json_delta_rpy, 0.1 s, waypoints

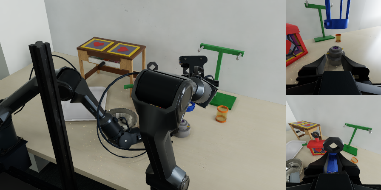R 364 -225 234, 83 42 -36, 45 -89 0, 22. L 330 -185 41, 85 -48 -20, -50 -86 -7, 47. Camera -442 -448 706, 75 37 -54, 44 -90 0

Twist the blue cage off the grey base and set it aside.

{"right": {"position": {"x": 26.4, "y": -76.2, "z": -30.0}, "rotation": {"roll": -0.2, "pitch": 1.3, "yaw": -14.1}, "grip": 0.00}, "left": {"position": {"x": -4.3, "y": 31.3, "z": 70.0}, "rotation": {"roll": -0.6, "pitch": -4.8, "yaw": -0.9}, "grip": 0.46}}
